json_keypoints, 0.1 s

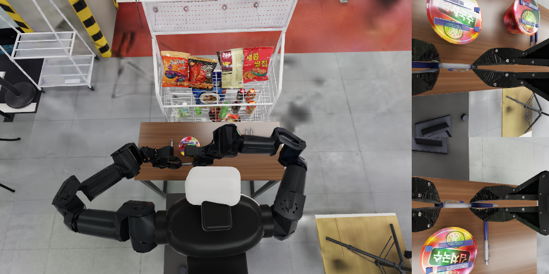R 310 71 118, 2 44 -90, 100 -5 0, 5. L 313 150 100, -2 -60 -80, -100 3 0, 8. Camera -11 23 1354, 35 -1 -94, -6 -100 -1
{"right": {"points": [307.2, 18.5, 225.4, 297.1, 72.0, 117.8, 322.0, 70.8, 117.7]}, "left": {"points": [316.3, 222.4, 196.2, 299.4, 150.8, 100.3, 327.6, 149.9, 100.2]}}

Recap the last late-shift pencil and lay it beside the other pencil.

{"right": {"points": [307.2, 18.8, 225.6, 290.7, 72.7, 117.9, 328.5, 70.8, 117.8]}, "left": {"points": [316.3, 222.4, 196.2, 303.5, 150.7, 100.3, 323.5, 150.0, 100.2]}}
